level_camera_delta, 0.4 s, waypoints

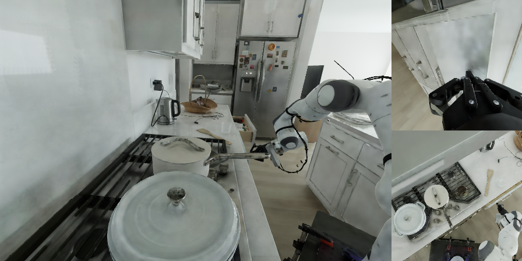R 359 541 1001, -76 55 34, -50 -84 22, 0. Camera 426, 1 35 94, 100 -3 0

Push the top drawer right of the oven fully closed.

R450508507501494503501
